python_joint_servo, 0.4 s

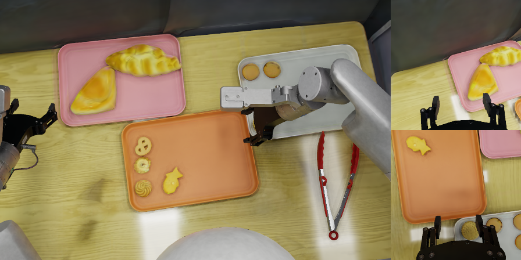R joints 28 47 -37 -106 -7 43 77, 373 -133 125, 4 44 -90, 100 -9 0, 57. L joints 2 9 -23 -116 22 52 -58, 461 312 183, 78 -24 -58, -28 -96 1, 71. Camera 113 25 1140, 25 -4 -97, -15 -99 0
right.servo_j([0.496, 0.828, -0.653, -1.850, -0.117, 0.743, 1.340])
right.gripper.move(0.057)
left.servo_j([0.043, 0.163, -0.407, -2.027, 0.381, 0.911, -1.018])
left.gripper.move(0.071)

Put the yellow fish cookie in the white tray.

right.servo_j([0.771, 0.737, -0.999, -1.794, -0.155, 0.665, 1.391])
right.gripper.move(0.056)
